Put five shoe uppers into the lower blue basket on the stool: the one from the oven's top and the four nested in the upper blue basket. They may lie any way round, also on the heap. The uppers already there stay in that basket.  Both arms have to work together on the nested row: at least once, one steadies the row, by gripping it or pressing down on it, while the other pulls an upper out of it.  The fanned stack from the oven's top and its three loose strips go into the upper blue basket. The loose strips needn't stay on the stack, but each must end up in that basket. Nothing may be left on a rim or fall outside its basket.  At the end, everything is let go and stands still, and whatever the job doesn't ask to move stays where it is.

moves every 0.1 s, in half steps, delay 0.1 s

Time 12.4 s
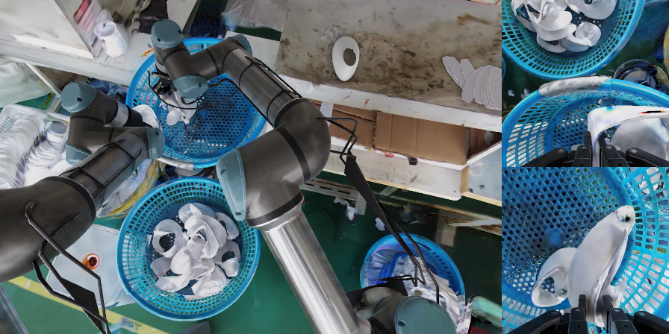C570 R431736407479597512434495425020 L424734364532594514415523547009

R463480355504490498490 L437542381501514503492
R455480316502488497490 L422554350501516503492
R450478292503486495490 L413566330501520503492
R448478277503484495490 L415582322500526504492
R447478270503484495490 L418596317499534506492
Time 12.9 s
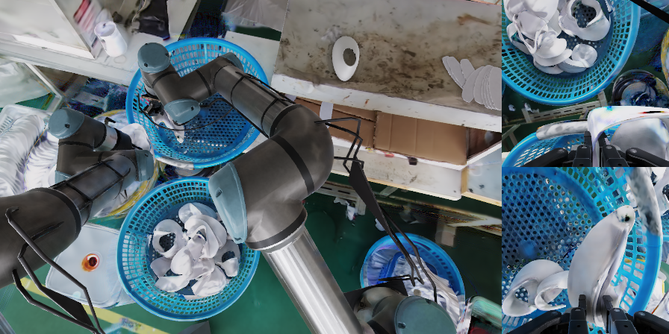C570 R425734382480597512439497421020 L414742344532594511418521553008

R448492268503482495490 L426616322501542507492
R449508266503482495490 L433630326500548509492
R456550282505472491490 L443646329500554509492
R465590298505462487490 L451652332499558511492
R480636334506454485490 L457658333498572512492
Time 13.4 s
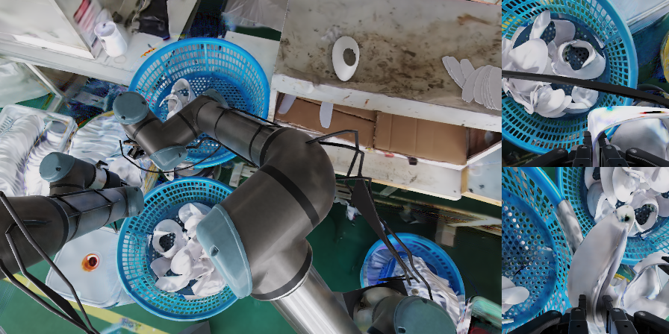C570 R417737348483598511448500415020 L403761318530595504432518571008

R491672366505448482490 L463660334497584514492
R503704398506444481490 L468662334498594515492
R510722423506442481490 L471662336497598517492
R517730445507436479490 L473662337497600517492
R525736461508432477490 L475662338497598517492
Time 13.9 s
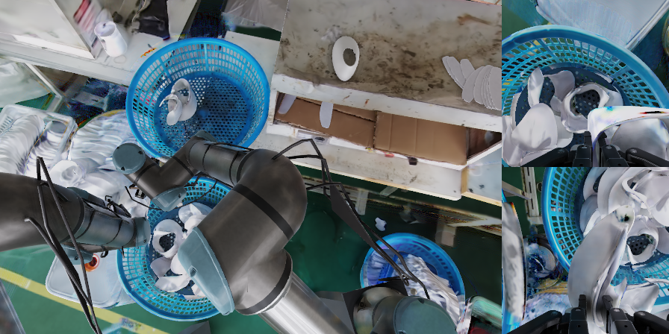C570 R417765330489599510474507404020 L398785294520598491469515594008

R531736481509426475490 L478646354498592515492
R539738497509422473490 L479632371497586514492
R538734506509426473490 L484626399499564511492
R537730512508432474490 L489624422498546508492
R527706509505450482490 L493622448498528503492
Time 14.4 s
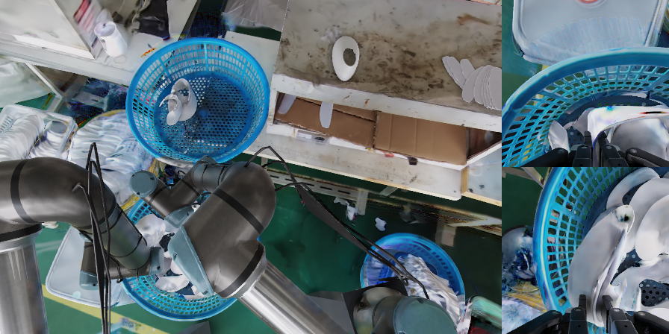C570 R422800329498599512514512402020 L395807275508598484510515598008

R519682506504468489490 L496622470499514502492
R510646503503482495490 L498608483500508500492
R505618503501492498490 L499596490
R502580501 L501568494
R500550500 L500544496
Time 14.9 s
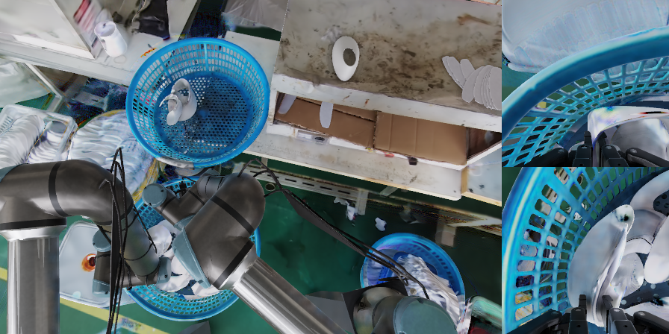C570 R424824329501599513528513405020 L394823271506598484517515597008

R499526502 L499524497
R499512502 L501512498
R499504502 L500504500
hold
R501496503
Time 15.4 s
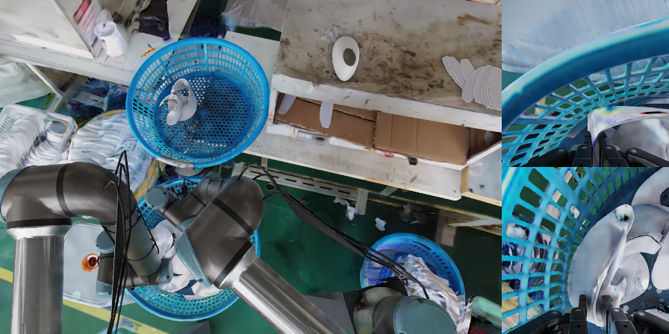C570 R424828329501599513528513405019 L394826271506598484517515597008

R502494501
R500494500
R500496500
R499494502
R497496501
hold
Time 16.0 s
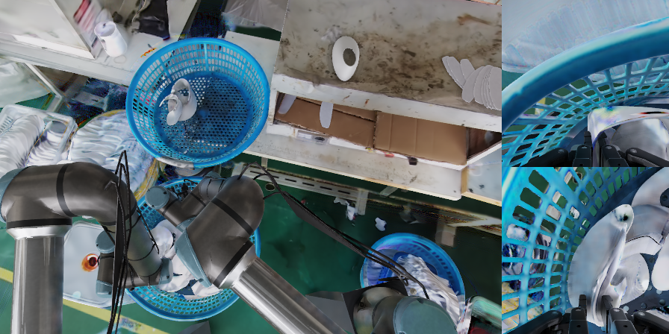C570 R424828329501599513528513405020 L394826271506598484517515597008

hold
hold
hold
R500500500500500500525 L500500500500500500524
R500500500500500500525 L500500500500500500524
R500500500500500500525 L500500500500500500524
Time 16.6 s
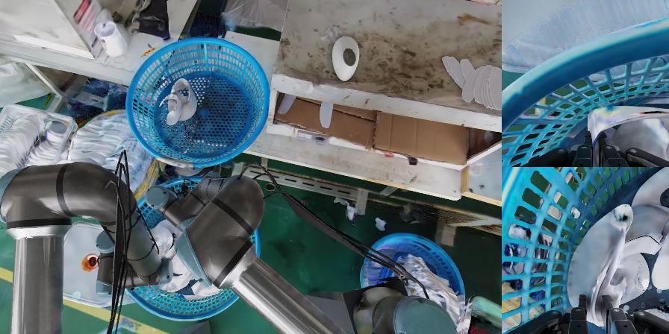C570 R424827329501599513528513405020 L394826271506598484517515597008

R500500500500500500525 L500500500500500500524
R500500500500500500522 L500500500500500500521
R500500500500500500507 L500500500500500500505
hold
hold
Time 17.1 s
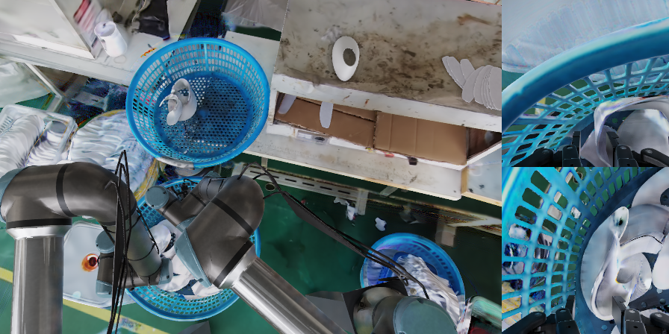C570 R424827329501599513528513405044 L394826271506598484517515597032

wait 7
R502476497
R504450493
R518410489500504500540
R531378486500508500540
R561350482499516502540 L501474503
R587332481499524502540 L502448508
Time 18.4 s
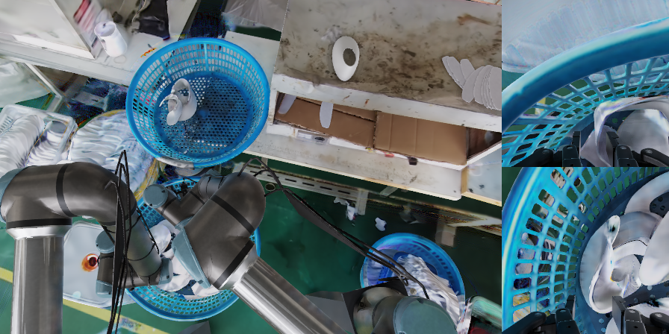C570 R426816328501599513526512404053 L394826271506598484517515597032

R608320481499530502534 L504412532501502503500
R619314478498534503519 L508386555502506504500
R626310477498536503505 L512368592507512508500
R629308479498536503500 L516358622508516509500
R632310483498536503500 L520352647512520511500
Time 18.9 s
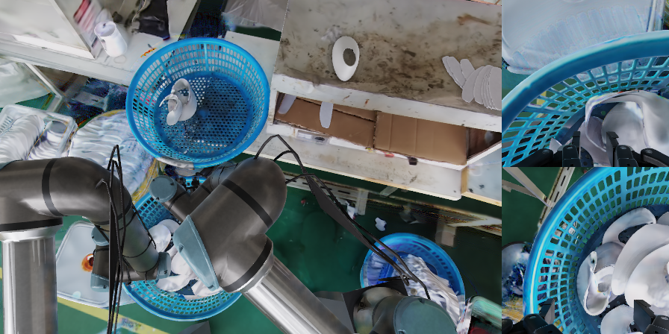C570 R443789325502599512510512401087 L395811279503599485520514597032

R633310489498536503500 L522348662514524512500
R636312499498536503500 L523346670514526512500
R640316509498536503500 L523344677514526512500
R641318523498540503500 L524344680514526512500
R642322533498542503500 L524342680514526512500
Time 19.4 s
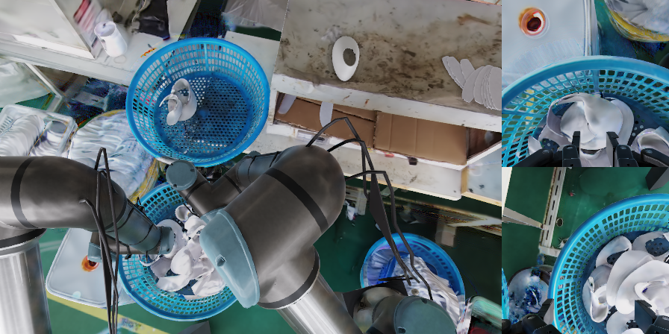C570 R461763325503599511493511401087 L398791301497600491530510595032

R643328547495552504500 L524342680515526513500
R646332558495560504500 L524342680515526513500
R645338573495566504500 L524342680515526513500
R646344583495568504500 L525342682514526515500
R645350597495568504500 L527344683513526514500
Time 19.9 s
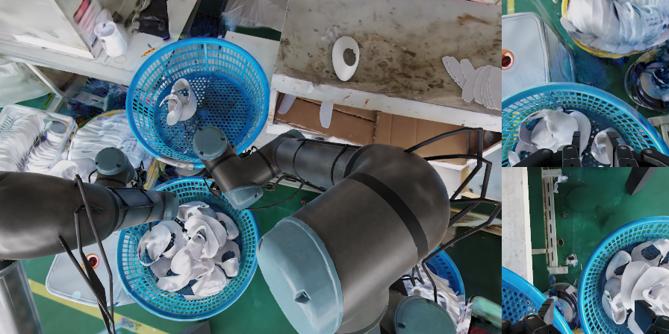C570 R484734334503600508462509408087 L402765331488599500543505590032

R645354606496568507500 L530348685513526514500
R642356614496566507500 L541378694512524511500
R642358618496566507500 L554408704512522511500
R641360620497566505500 L564454711511518509500
R641360620497566505500 L571492715509516508500
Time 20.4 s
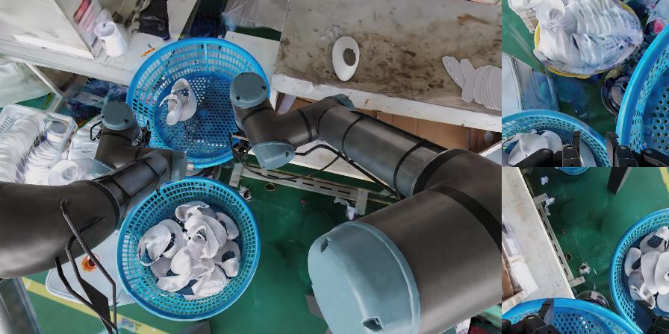C570 R504715349503600505435505424087 L406747357483598508552503585032

R643362621497568505500 L574520717509516508500
R645364622494572506500 L576536718509516508500
R649374626494578506500 L578544719507516508500
R651382630494584506500 L578548719507516508500
R658394634496578507500 L574548710507514508500
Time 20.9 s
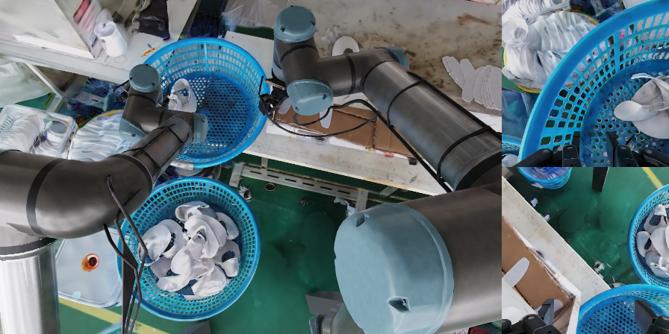C570 R527692369501600502410502456087 L418750393480597514560501580032

R662408636496572507500 L572546700507514508500
R666424641496568507500 L560540665506512506500
R670436643494566506500 L549534636504510505500
R664452640495564504500 L534524591502506504500
R660464635495564504500 L521516556
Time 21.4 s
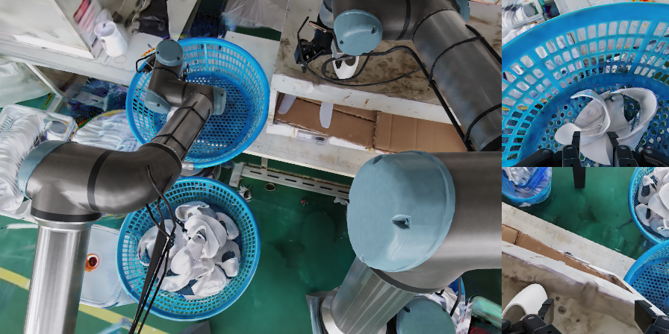C570 R551680391498600500400498492087 L427756419477596519565500576032

R635476614495554504500 L514510529
R612486594498546503500 L508506514
R575494561498532503500 L506506506
R547498538499520502500 L503504502
R526500519499510502500 L502504501
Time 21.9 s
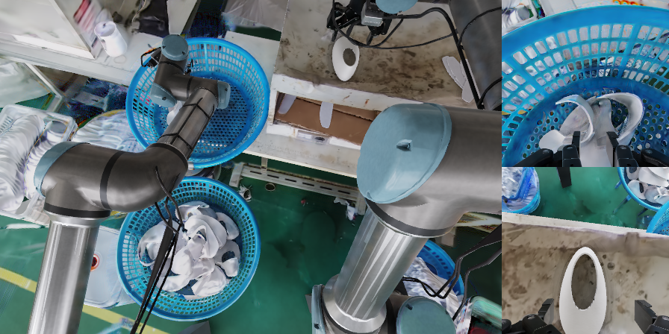C570 R569676405496600499401496517087 L428757423477595519565501576032

R513502510
R507502504
R503504502
R502504501
hold
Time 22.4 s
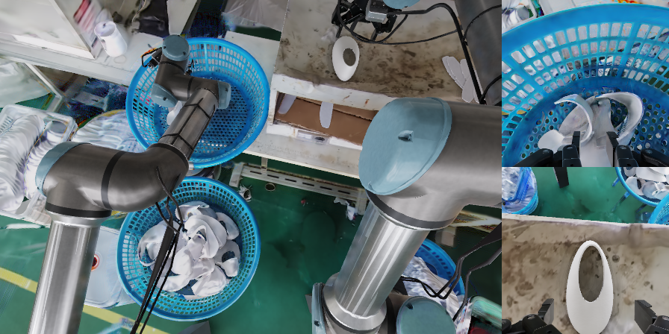C570 R570676406496600499402496519087 L428757423477595519565501576032

hold
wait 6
R498520499498500499500 L494520503503500499500
R498540499 L486544508
R499562497498500496500 L480566511
R498578496 L474588513
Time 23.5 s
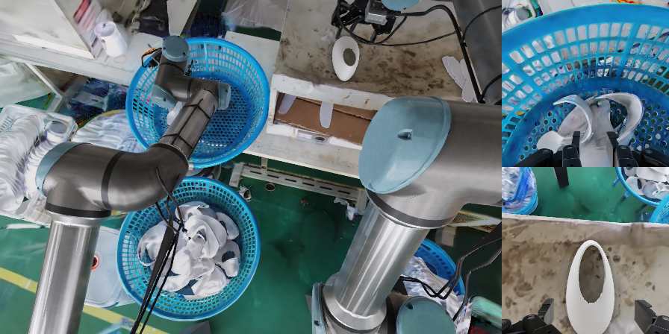C570 R570679406496600498402496519087 L428760423477595520565500576032

R498584496 L475588516
R498586496 L478586515
R498582496 L484564512
R497576498 L489544507
R498556499 L494526503501500498468
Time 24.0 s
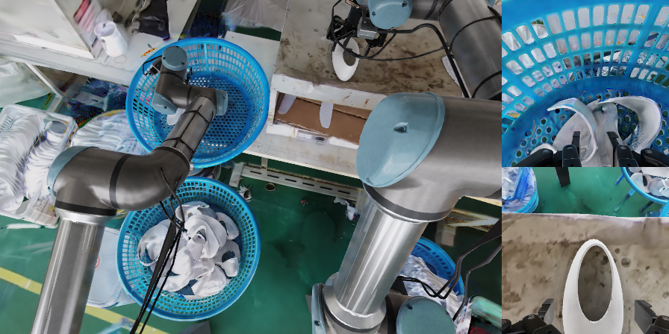C570 R570692406497600498402498519087 L425771425477595520565500576032

R498536499 L495516501501500498468
R500520500 L497510501501500498468
R500510500 L498508499
R500506500 L498504499500500500476
L501502498500500500490
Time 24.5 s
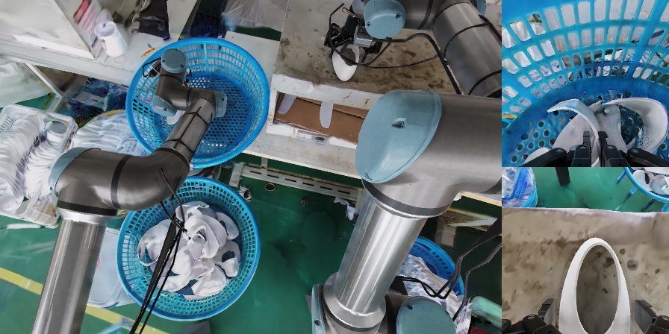C570 R570696406497600498402498519087 L424773426478595521565499576011

L501500498499500502490
L501498498499500502490
hold
hold
hold
